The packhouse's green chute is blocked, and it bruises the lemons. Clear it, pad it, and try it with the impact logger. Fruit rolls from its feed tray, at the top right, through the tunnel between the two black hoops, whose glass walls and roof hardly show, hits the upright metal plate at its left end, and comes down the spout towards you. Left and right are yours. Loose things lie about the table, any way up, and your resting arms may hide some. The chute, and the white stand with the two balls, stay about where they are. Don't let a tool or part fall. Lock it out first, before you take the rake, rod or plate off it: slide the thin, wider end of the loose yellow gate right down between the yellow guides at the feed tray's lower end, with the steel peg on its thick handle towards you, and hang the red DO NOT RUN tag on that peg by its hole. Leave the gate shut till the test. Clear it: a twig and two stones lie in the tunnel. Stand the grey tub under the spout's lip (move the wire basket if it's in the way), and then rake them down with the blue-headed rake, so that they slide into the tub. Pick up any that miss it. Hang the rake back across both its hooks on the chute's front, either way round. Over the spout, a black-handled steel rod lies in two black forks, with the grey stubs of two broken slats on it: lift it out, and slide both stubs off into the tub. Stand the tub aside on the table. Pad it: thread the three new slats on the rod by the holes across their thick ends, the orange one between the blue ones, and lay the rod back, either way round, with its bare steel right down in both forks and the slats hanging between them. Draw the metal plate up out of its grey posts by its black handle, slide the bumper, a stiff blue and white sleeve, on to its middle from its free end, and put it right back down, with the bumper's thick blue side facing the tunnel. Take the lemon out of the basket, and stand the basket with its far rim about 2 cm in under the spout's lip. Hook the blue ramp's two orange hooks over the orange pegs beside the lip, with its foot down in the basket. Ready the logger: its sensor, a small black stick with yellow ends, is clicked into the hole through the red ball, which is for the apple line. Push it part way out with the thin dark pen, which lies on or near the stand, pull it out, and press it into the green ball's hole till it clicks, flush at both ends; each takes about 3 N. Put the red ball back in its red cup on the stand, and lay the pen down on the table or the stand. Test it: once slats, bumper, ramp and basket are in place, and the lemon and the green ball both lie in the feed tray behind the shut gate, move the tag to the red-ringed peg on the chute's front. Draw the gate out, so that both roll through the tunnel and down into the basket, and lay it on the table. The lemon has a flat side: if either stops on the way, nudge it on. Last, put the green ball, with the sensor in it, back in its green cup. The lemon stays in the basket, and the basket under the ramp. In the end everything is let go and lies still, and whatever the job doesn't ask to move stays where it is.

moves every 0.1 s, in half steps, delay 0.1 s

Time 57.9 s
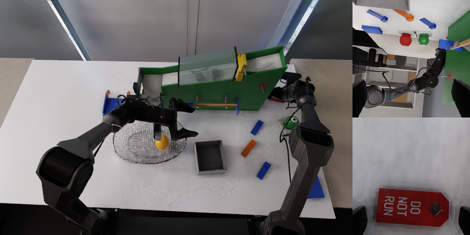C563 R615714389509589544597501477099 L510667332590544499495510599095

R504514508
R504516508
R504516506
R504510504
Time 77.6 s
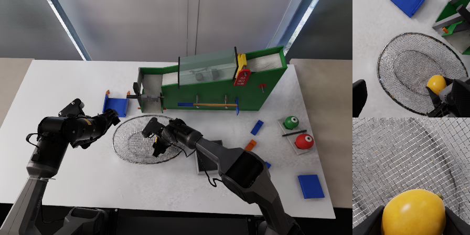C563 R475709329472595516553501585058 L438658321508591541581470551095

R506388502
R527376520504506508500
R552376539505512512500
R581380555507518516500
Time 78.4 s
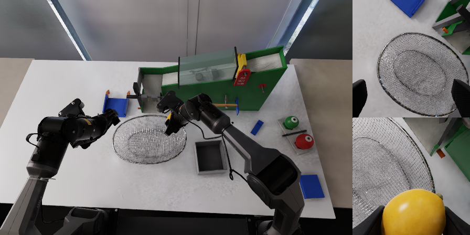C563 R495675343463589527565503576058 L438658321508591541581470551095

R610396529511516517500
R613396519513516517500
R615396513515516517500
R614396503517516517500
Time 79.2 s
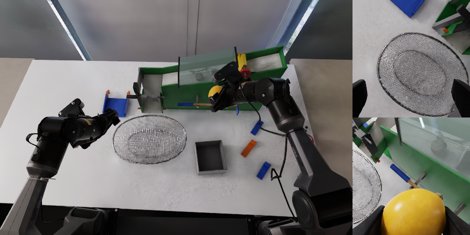C563 R531645349458576550579503562058 L438658321508591541581470551095

R611396475527518512500
R596412490525514511500
R580428505521510509500
R569438518518508507500
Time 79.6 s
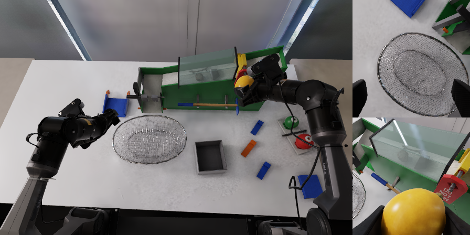C563 R548632349460567563585501553058 L438658321508591541581470551095

R545450513516504505500
R534468534512502503500
R531484554508500504500
R536490572506500504500
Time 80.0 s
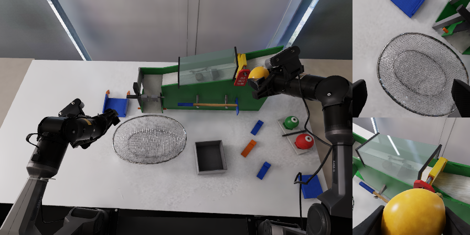C563 R556628354461562568586499551058 L438658321508591541581470551095

R529490554506498504500
R523498553504498504500
R522504559504496504500
R522508567504496504500
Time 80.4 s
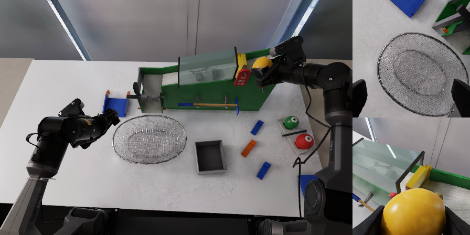C563 R561630367460561569586500551058 L438658321508591541581470551095

R519506553504496504500
R517506543
R514502535
R514500531
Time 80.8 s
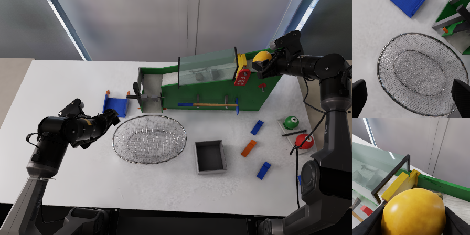C563 R564635374459560568586501551058 L438658321508591541581470551095

R514498525
R511496519
R509492515
R507490514504498504500
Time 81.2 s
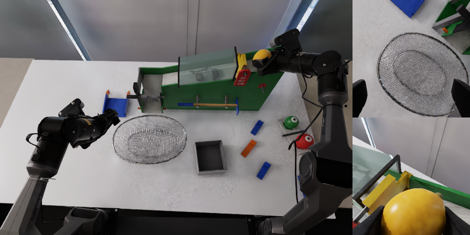C563 R566638379459560568586501551058 L438658321508591541581470551095

R507490512504498504500
R507490510
R507490510
R506486506
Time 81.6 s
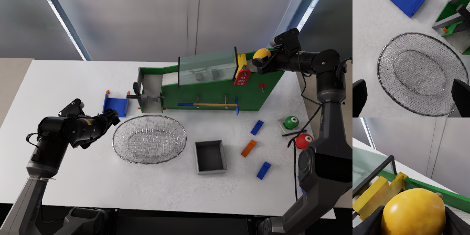C563 R566639381458560568586502551058 L438658321508591541581470551095

R504484502
R502482498
R502480496
R502480496
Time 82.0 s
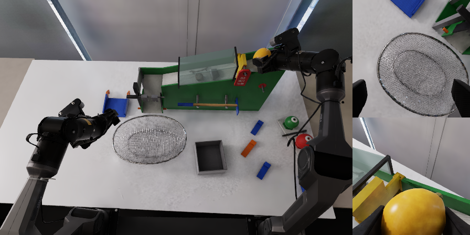C563 R567639382458560568586502551058 L438658321508591541581470551095

R502480496
R500484496
R500490498
R500494498
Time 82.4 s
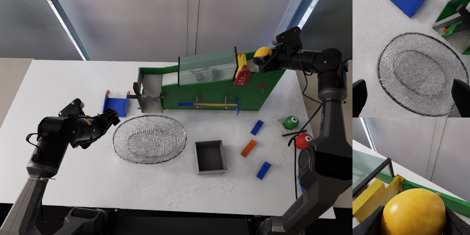C563 R567638382457559569585502552058 L438658321508591541581470551095

R500494498
R500496498
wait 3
R492512508502498500500
R485522515
R481530519
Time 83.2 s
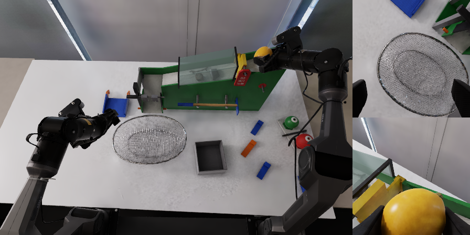C563 R567637382457558569585501553058 L438658321508591541581470551095

R481536523502500502500
R483536519
R487536517
R491536515
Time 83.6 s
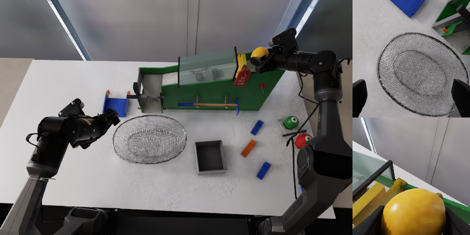C563 R564641384456557570585500553058 L438658321508591541581470551095

R493536514
R493536512
R491536513
R491532513
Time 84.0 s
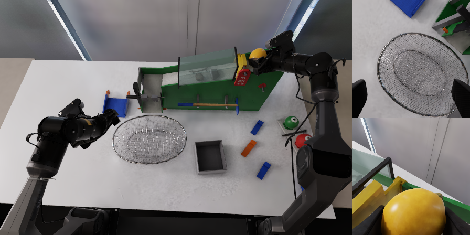C563 R565643385456557570585500553058 L438658321508591541581470551095

R493528510
R492522508
R494520506498500502514
R494520506498500502512
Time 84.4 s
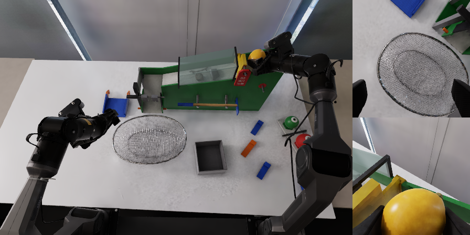C563 R564644385456556570585500553063 L438658321508591541581470551095

R494520506498500502506
R494520502
R498520502
R502516502
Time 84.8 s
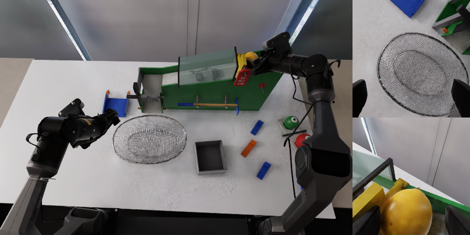C563 R562645386455555570585501553069 L438658321508591541581470551095

R504512502
R504510500
R504508500
R504506500
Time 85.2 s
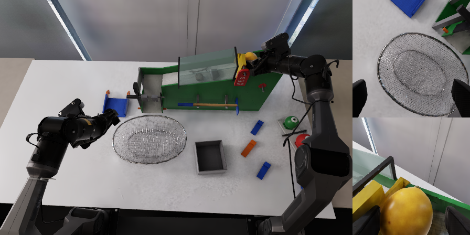C563 R562646386455556570584502554069 L438658321508591541581470551095

R506504502
R506502502
R506502502
R504502500
R504502500
R504502502
R504500500
R504500500
R504500500
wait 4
R515488485 L509522487489488491460
R528474468 L519544477481478483460
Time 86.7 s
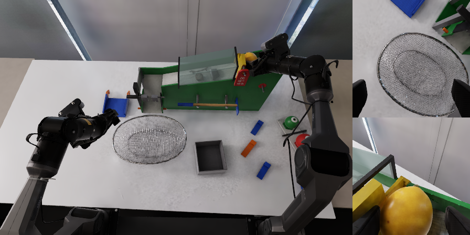C563 R563646385455556569584502553069 L438659321508591540579470553071

R535464454 L524558467474468475460
R535458446 L526564464472464472469
R516464461 L528564464472464470482
R492470472 L530564464472464470495
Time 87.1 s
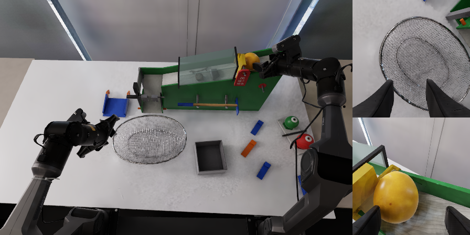C563 R571643380458557571586501550069 L440668315513595530566469569031

R477476481500494502500 L530564466472462470500
R473478484500494502500 L530564466472462470500
R473476486500494502500 L526560468474464471500
R471476486502492504500 L524552472476470475500
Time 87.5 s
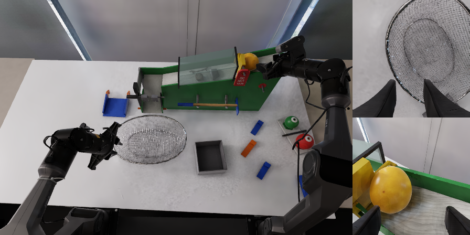C563 R572643380458558570586500551069 L444678310523595520546471584031

R473478490502494504500 L521542477479474479500
R482484493 L515528487485482485500
R488490497 L513524489487486487500
R492496500 L511522489489486489500
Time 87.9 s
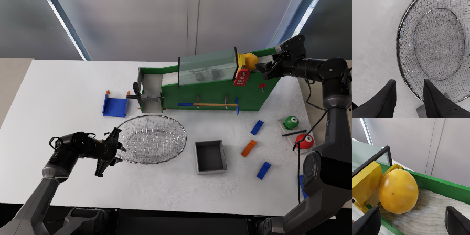C563 R570640378457557570585500552069 L446683307529595515535475590031

R496498500 L511522487489488489500
L511520487489488491500
L511520489489488491500
L512518491489488491500
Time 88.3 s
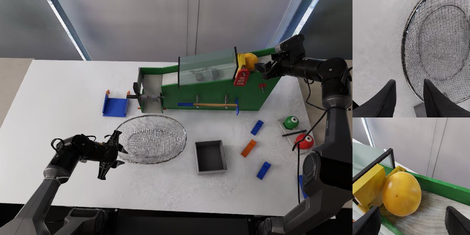C563 R569640378456556570585501553069 L447686305532594513529477593031

L509518489489488491500
L508514492492490492500
L508510494492494494500
L506506498494496496500
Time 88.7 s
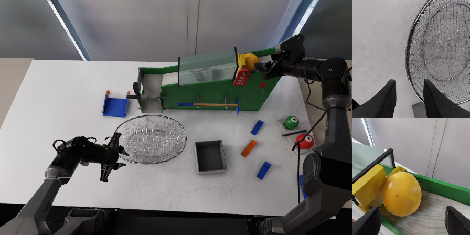C563 R569640378456556570585501553069 L447688304534593512525479595031

L506506498494496496500
L504504498496496496500
L504504498496498496500
L504504498
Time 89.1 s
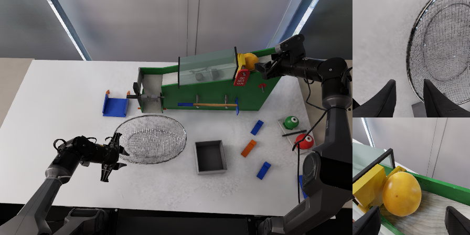C563 R569640378456556570585501553069 L448688304535593511523480595031

L504502498
hold
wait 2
L512528501
L520548503
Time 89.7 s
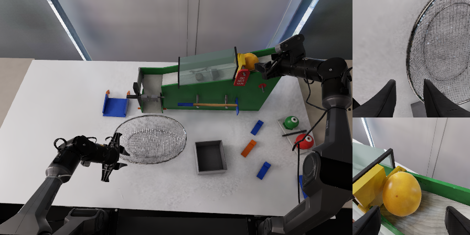C563 R569640378456556570585501553069 L448689304536593510522481596031

L520550505
L518544507
L517538509
L514534507502500500500
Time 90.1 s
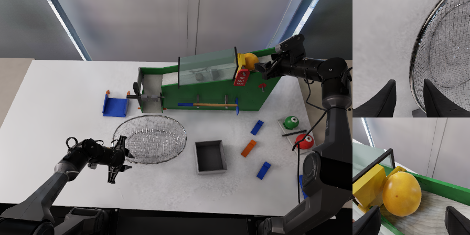C563 R569640378456556570585501553069 L452698304536593510521482596031

L512528507
L510520505
L508516504
L508514504
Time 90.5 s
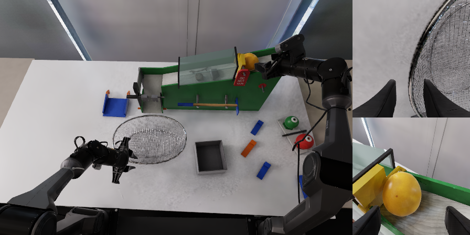C563 R569640378456556570585501553069 L453701305536593510521482596031

L508516504
L508516504
L508516504
L506512502
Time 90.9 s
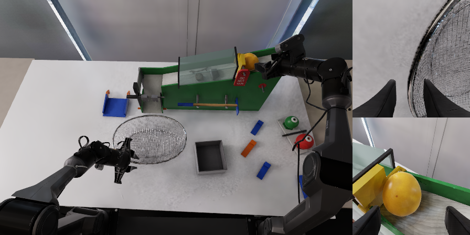C563 R569640378456556570585501553069 L454704306536593510521482596031

L504506502
hold
hold
hold
